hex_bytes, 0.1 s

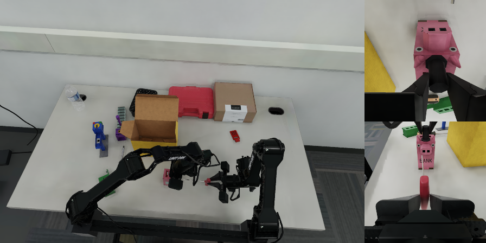R 155 1053 346, -86 49 13, 15 1 99, 14. L -31 1011 376, -42 90 5, -13 0 -99, 18. Camera 1136, 2 84 55, 100 -2 0

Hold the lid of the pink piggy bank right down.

7F68037ED800800800FFF805804800800800800DB0
